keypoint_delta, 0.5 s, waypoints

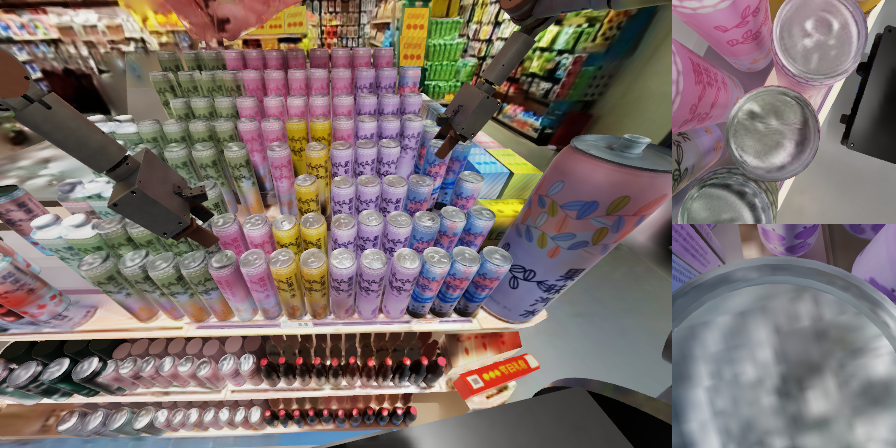R 272 248 593, -40 91 5, 14 1 99, 62. L -254 289 329, 35 92 19, 47 1 -88, 72. Base. Head -10 42. Camera 617, -1 65 76, 100 1 0

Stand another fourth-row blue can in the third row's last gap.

R505505418506500541495500459 L500500500499500500500500500 B500500500 E501499
